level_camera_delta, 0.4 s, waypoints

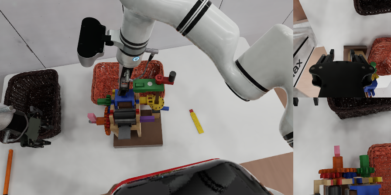R -72 496 288, -24 97 2, -3 -3 100, 35. L -280 543 158, 26 97 1, -4 0 100, 38. Camera 792, 0 89 45, 100 0 0

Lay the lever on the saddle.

R556465403486488539501 L439553469506545508485
